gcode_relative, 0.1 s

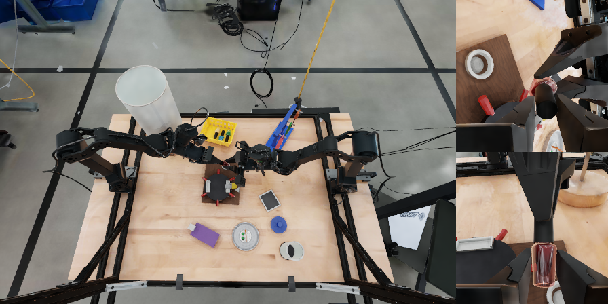R 69 22 103, 13 90 -43, 99 -14 1, 18. L 74 60 122, -11 -83 -54, -29 -49 82, 14. Camera -253 6 932, 41 1 -91, 1 -100 -1

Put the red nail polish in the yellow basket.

T1 G91 G1 X0.0 Y0.0 Z0.0 A0.0 B0.0 C0.0 S5.5
T2 G91 G1 X0.1 Y-0.1 Z0.4 A-0.5 B-7.6 C-4.3 S0.0
